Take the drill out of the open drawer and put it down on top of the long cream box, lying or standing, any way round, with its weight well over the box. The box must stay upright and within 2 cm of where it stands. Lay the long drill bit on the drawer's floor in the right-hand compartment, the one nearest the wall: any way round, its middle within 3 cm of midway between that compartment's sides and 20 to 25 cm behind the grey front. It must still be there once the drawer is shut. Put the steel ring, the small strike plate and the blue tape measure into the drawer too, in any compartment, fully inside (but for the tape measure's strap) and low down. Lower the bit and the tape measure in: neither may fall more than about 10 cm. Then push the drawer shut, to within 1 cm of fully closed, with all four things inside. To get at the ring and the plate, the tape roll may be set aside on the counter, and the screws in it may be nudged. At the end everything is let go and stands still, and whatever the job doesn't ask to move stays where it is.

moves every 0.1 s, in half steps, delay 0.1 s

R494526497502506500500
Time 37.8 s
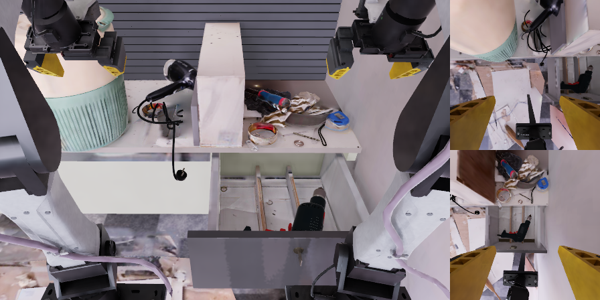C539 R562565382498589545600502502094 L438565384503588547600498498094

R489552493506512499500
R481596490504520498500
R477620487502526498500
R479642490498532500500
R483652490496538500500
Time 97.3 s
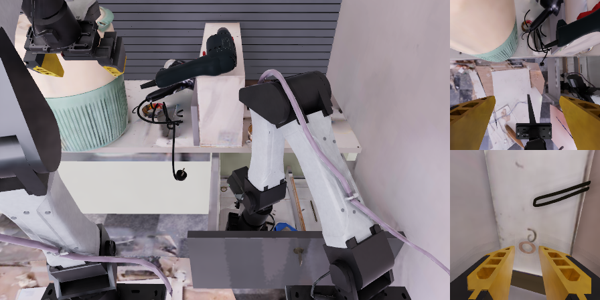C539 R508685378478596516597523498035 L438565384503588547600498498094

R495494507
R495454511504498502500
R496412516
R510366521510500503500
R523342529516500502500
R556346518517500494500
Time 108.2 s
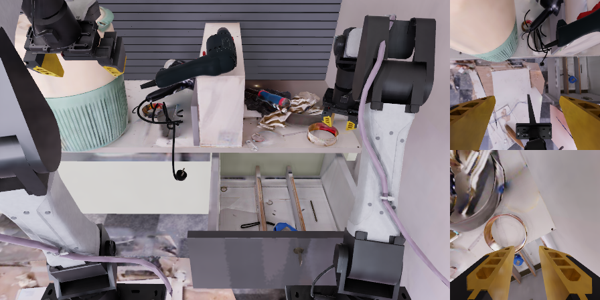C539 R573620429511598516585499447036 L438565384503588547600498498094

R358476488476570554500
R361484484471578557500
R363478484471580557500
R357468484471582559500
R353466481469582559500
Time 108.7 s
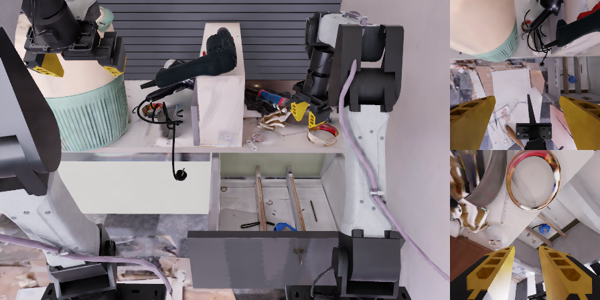C539 R550619425488599497558505418036 L438565384503588547600498498094

R350468493472570553500
R349470503475560547500
R373480520486540537500
R398488531495524528500
R439520523496514518500
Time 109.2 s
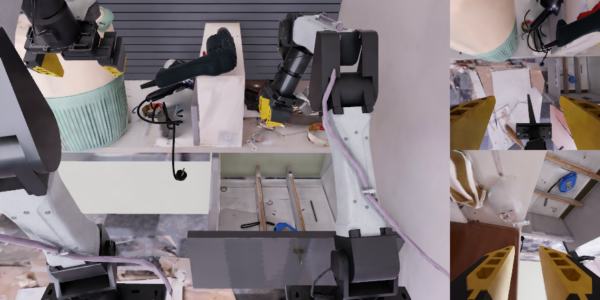C539 R525618425463593492525501403036 L438565384503588547600498498094

R464546514495510509500
R480550500491506505500
R485548490490504503500
R487526490494502503500
R489508491496500504500
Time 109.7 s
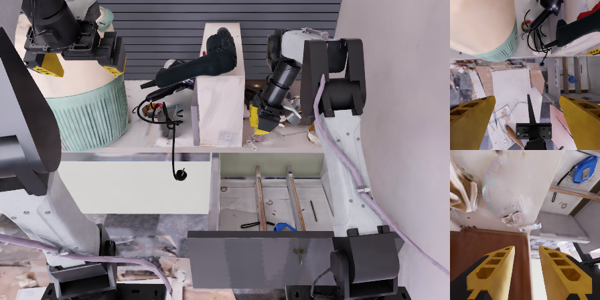C539 R520627428461592492519500402036 L438565384503588547600498498094

R491496493
R491496495
R491496495
R491494495
R491494495
R491494495
R491494495
R491494495
R491494495
R491494495
R491494495
R491494495
R491494495
R491494495
R491494495
R491494495
R491494495
R490494497
R492496497
R494496499
R494496499
R494496497
R496496500
R491514495497500506516
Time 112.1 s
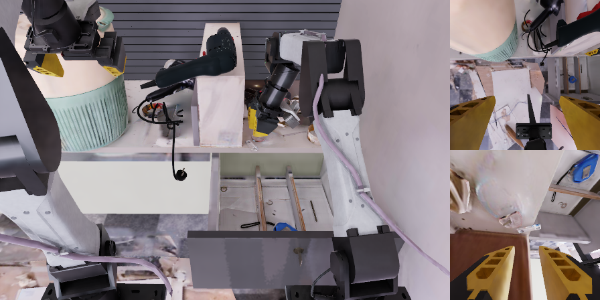C539 R519628428461592491519499402036 L438565384503588547600498498094

R485534494497500510516
R485548490495498509508
R487550490495498507500
R495544493498500504500
R499536494498500500500
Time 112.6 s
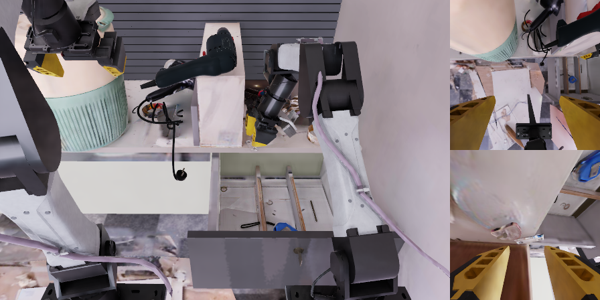C539 R518635427459591490520499402052 L438565384503588547600498498094

R501520494
R500510496
R500508498
R500508498
R500508498
R500508498
R500508498
R500508498
R500508496
R500508496
R500508496
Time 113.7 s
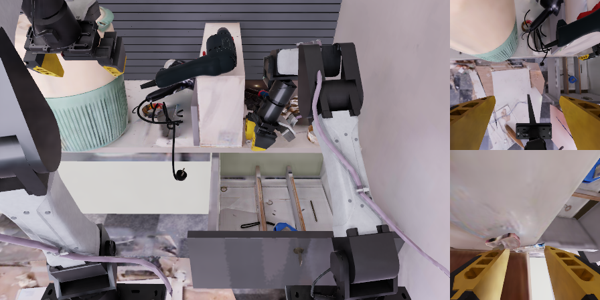C539 R518638427458590490520499402052 L438565384503588547600498498094

R501508494498500500495
R501508494498500500495
R501508494498500500492
R501508490496500500492
R501506488494500499492
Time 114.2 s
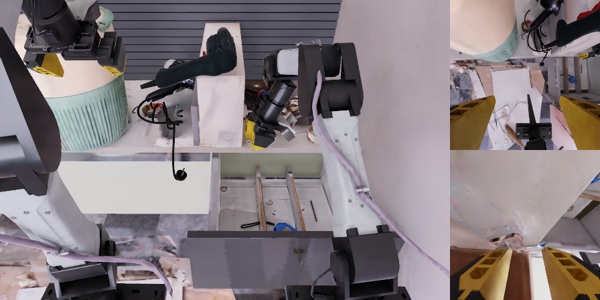C539 R518638428458590492520500402043 L438565384503588547600498498094

R502506486494500497492
R503506490496500498492
R503506490496500498492
R503506490494500497492
R503506490494500497492
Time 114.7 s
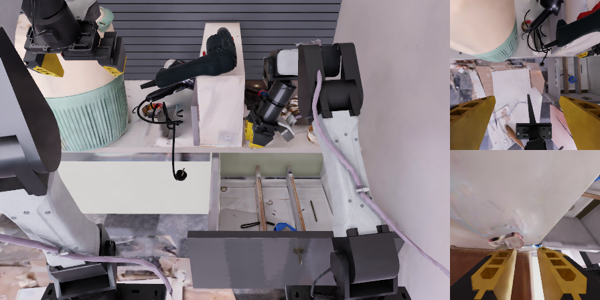C539 R517638428457590492520500402029 L438565384503588547600498498094

R505506493496500498492
R505506493496500498495
R505506493496500498495
R505506493496500498506
R505506493
